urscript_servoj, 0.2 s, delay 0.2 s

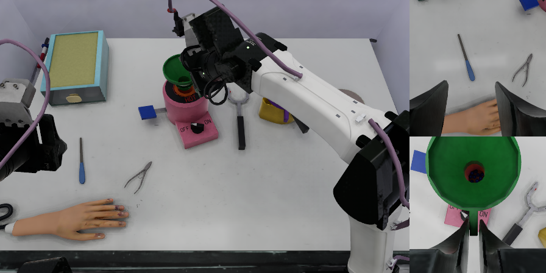R joints 38 119 112 -40 2 3, 421 25 187, 57 40 -72, 58 -82 0, 9. L joints 7 46 51 -42 10 8, 248 319 219, 81 -6 -58, -8 -100 -1, 55. Camera -35 16 727, 51 -1 -86, -1 -100 1
servoj([0.6700, 2.0802, 1.9493, -0.6920, 0.0281, 0.0503]) # right
rq_move(231) # right
servoj([0.1236, 0.8001, 0.8978, -0.7357, 0.1725, 0.1406]) # left
rq_move(105) # left

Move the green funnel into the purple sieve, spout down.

servoj([0.6717, 2.0621, 1.9362, -0.6768, 0.0346, 0.0553]) # right
rq_move(255) # right
